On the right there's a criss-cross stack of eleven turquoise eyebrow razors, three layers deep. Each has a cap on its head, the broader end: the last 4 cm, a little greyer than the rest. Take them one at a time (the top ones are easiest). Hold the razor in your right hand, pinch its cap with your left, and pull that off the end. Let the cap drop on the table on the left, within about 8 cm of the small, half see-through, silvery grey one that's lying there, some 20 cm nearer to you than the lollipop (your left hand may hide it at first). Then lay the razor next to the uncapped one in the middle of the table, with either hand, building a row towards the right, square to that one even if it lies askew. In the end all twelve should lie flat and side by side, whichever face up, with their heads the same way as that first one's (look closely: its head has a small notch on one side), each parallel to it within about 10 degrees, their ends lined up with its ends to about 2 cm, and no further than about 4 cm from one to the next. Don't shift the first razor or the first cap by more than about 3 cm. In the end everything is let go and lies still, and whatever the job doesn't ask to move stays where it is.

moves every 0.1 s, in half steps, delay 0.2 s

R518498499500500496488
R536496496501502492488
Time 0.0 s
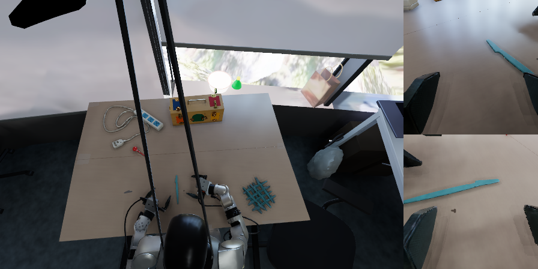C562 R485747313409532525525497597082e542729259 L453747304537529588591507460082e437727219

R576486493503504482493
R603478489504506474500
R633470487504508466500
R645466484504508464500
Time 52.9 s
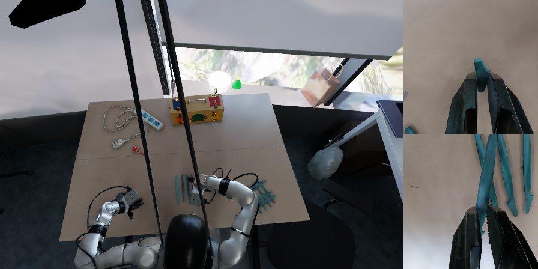C562 R497745310494599515401492508009e540685287 L424747292544584531566493425010e410686240

R513548509515480489492 L410528498484470527491
R510538505508492493492 L443536494491480517491
R506522504 L472526494496490506491
R508512505 L482512495498494504491
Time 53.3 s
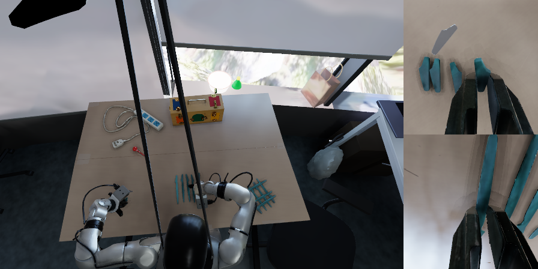C562 R499753311497597524401500488009e539689287 L409751292524593527578498437010e410684243

R508506503502500498514 L484504497498494504491
R506504502500500498510 L486502499498496504491
R506504502500502498506 L486500499
R508502501 L486500499
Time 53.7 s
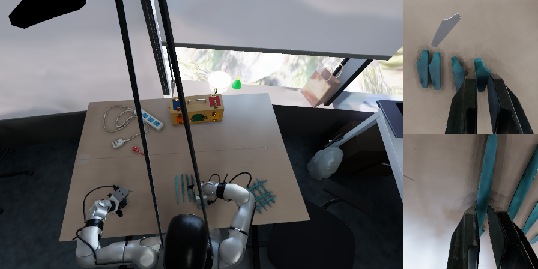C562 R499755311497597525401500487015e539690288 L408753291523594526579498439010e410684244

R508486501 L488500501
R508472499 L492500501
R543460491496518498500
R577458481492532499500
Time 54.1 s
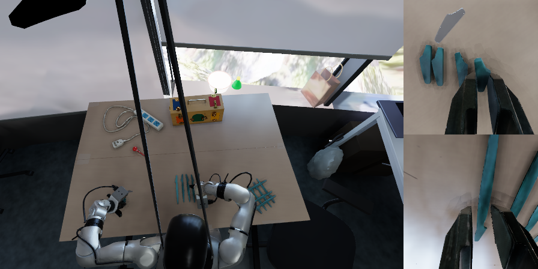C562 R500753312498597525401501488018e542689286 L407753291521594526580499440010e410684244

R616468470488550501506
R630478463486556503506
R639486458484560505500
R639490458484560507500
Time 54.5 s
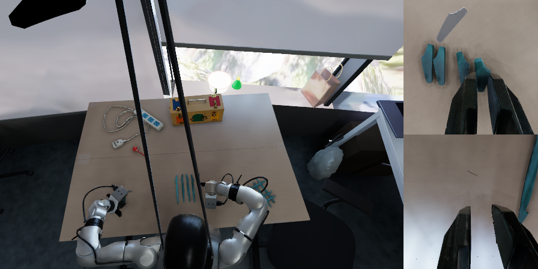C562 R516747309504598521401501511022e551684281 L406753291521594526580499440010e410684244

R641492458485560509500
R643496458483560509500
R648496462485562511500
R648496462485564513500
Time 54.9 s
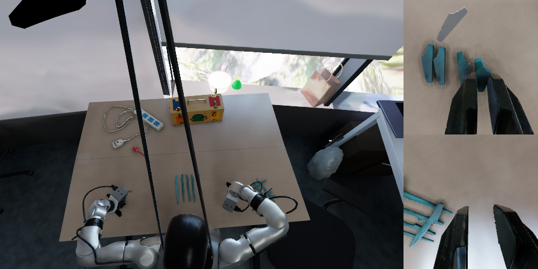C562 R544744303508599511413501549023e565680266 L406753291521594526580499440010e410684244

R638496464487560513500
R628494469491556511500
R597494475495542508500
R571496481496530506500
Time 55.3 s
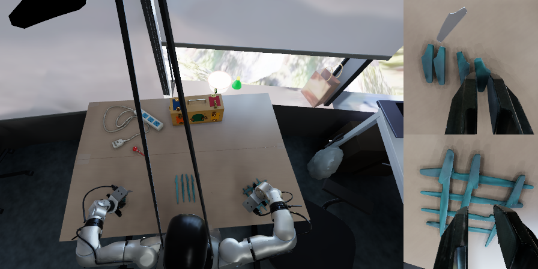C562 R569743297504600501437502578023e568678257 L406753291521594526580499440010e410684244

R535500488496516504500
R518502493498508502500
R508502493
R505504492
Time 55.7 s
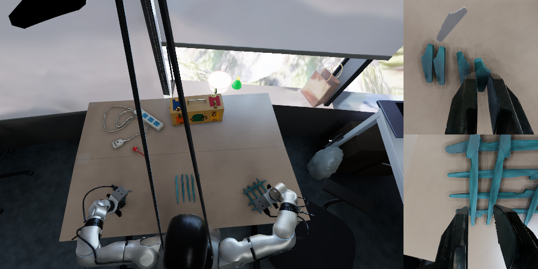C562 R579742295501600499450501587023e568680258 L406753291521594526580499440010e410684244

R505504492
R505504492
R504502494
hold
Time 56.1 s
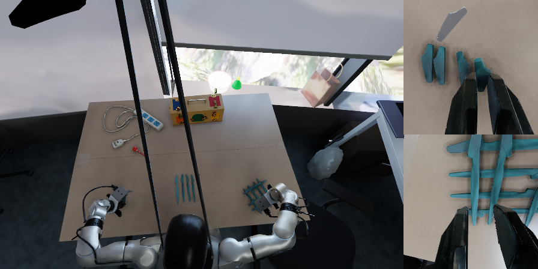C562 R580742295501600499450501587023e568680258 L406753291521594526580499440010e410684244

hold
hold
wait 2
R502516500 L500500500500500500519
R502534500 L500500500500500500519
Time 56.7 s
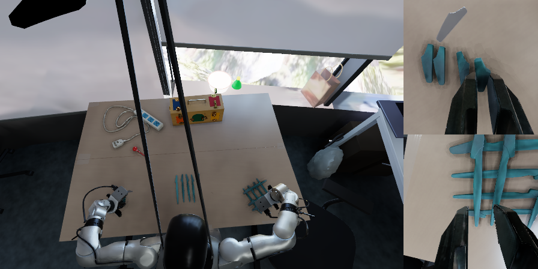C562 R580742294500600498451502587023e568680258 L406753291521594525580499440010e410684244

R506552502 L500500500500500500514
R506562504
R508552503
R508538501
